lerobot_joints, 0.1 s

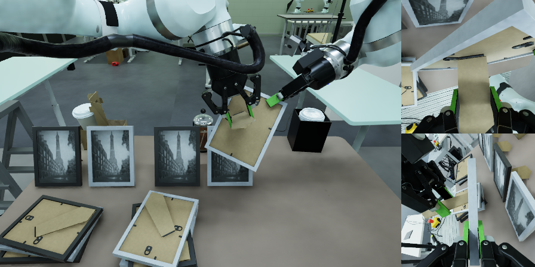R joints -3 1 6 -111 60 91 -68, 495 -145 301, -22 85 -48, 79 -14 -60, 14. L joints -36 4 -5 -97 -21 108 -33, 422 -52 291, -14 -35 -93, 4 -94 35, 48. Camera -68 47 565, 84 0 -54, 0 -100 0
{"right_j1.pos": -3.1, "right_j2.pos": 1.2, "right_j3.pos": 6.3, "right_j4.pos": -111.3, "right_j5.pos": 59.5, "right_j6.pos": 91.4, "right_j7.pos": -68.2, "right_grip.pos": 16, "left_j1.pos": -35.5, "left_j2.pos": 4.5, "left_j3.pos": -5.0, "left_j4.pos": -96.5, "left_j5.pos": -21.2, "left_j6.pos": 108.1, "left_j7.pos": -32.8, "left_grip.pos": 54}

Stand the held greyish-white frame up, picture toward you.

{"right_j1.pos": -3.1, "right_j2.pos": 1.2, "right_j3.pos": 6.3, "right_j4.pos": -111.3, "right_j5.pos": 59.4, "right_j6.pos": 91.3, "right_j7.pos": -68.5, "right_grip.pos": 0, "left_j1.pos": -35.5, "left_j2.pos": 4.5, "left_j3.pos": -4.9, "left_j4.pos": -96.4, "left_j5.pos": -21.3, "left_j6.pos": 107.9, "left_j7.pos": -32.8, "left_grip.pos": 81}
